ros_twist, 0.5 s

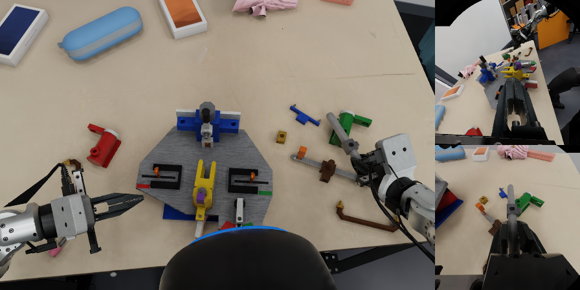R 299 -279 74, 82 21 -54, 23 -97 -2, 16. L 230 124 175, 22 -96 -19, -91 -13 -38, 0. Camera 37 23 696, 46 -5 -89, -11 -99 0

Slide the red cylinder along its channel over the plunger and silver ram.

right_twist: {linear: {x: -0.017, y: 0.108, z: 0.024}, angular: {x: -0.01, y: 0.01, z: 0.69}}
right_gripper: {position: 0.000}
left_twist: {linear: {x: 0.000, y: 0.000, z: 0.000}, angular: {x: 0.00, y: 0.00, z: 0.00}}
left_gripper: {position: 0.000}
